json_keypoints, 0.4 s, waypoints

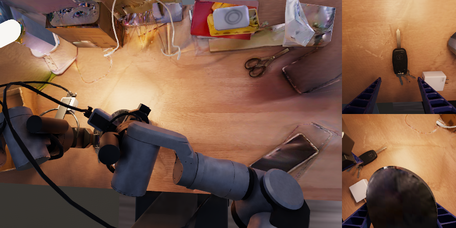R 317 47 133, 24 43 -87, 87 -49 0, 78. L 274 196 79, 1 -1 -100, -3 -100 1, 67. Camera 302 -195 849, 6 17 -98, 2 -99 -17
{"right": {"points": [288.8, -4.6, 236.9, 274.7, 71.1, 132.7, 360.0, 23.4, 132.3]}, "left": {"points": [272.8, 196.9, 198.7, 272.4, 151.9, 79.2, 275.0, 239.3, 78.2]}}

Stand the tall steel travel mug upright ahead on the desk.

{"right": {"points": [289.8, -3.6, 232.2, 282.9, 69.2, 128.6, 354.6, 29.0, 128.2]}, "left": {"points": [275.7, 194.9, 200.3, 275.5, 151.5, 80.0, 275.7, 239.6, 80.5]}}
